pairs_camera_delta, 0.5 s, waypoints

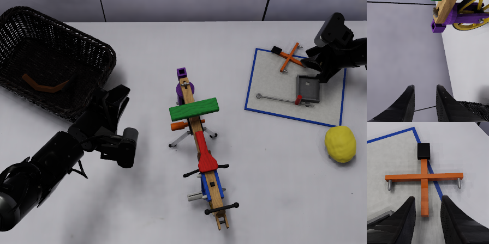R 292 -149 1040, -58 -4 81, 54 -77 35, 23. L -115 -48 837, 47 -63 61, -17 62 77, 20. Camera 931, 0 -40 -92

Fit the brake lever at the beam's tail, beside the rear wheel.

R: position x=-10 y=+2 z=+13 rotation rx=-0.5 ry=+0.6 rz=-0.9 grip=-23 | L: position x=+0 y=+0 z=+0 rotation rx=-0.1 ry=+0.0 rz=+0.0 grip=-1
